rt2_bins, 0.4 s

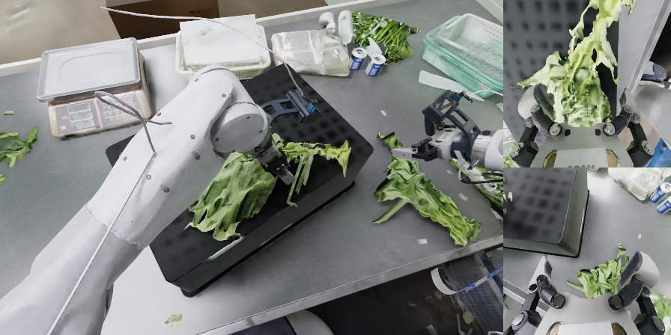R 451 -442 247, 73 32 -60, 40 -92 0, 126. L 466 -107 292, 9 -42 -90, -98 -20 0, 126. Camera 201 31 798, 45 -14 -88, -30 -95 0

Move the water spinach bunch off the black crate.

0 128 128 128 128 128 128 0 129 124 108 128 128 128 0
